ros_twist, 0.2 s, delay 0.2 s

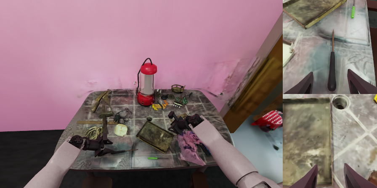R 679 -141 85, 34 51 -79, 83 -56 0, 39. L 538 237 82, 18 -78 -59, -98 -22 0, 50. Base. Camera 158 61 896, 72 0 -69, 0 -100 1

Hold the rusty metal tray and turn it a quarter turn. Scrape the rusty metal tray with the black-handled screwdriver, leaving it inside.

right_twist: {linear: {x: 0.012, y: 0.013, z: 0.003}, angular: {x: 0.00, y: -0.01, z: 0.05}}
right_gripper: {position: 0.039}
left_twist: {linear: {x: 0.008, y: 0.015, z: -0.005}, angular: {x: 0.00, y: 0.01, z: -0.04}}
left_gripper: {position: 0.050}
cmd_vel: {linear: {x: 0.000, y: 0.000}, angular: {z: 0.00}}
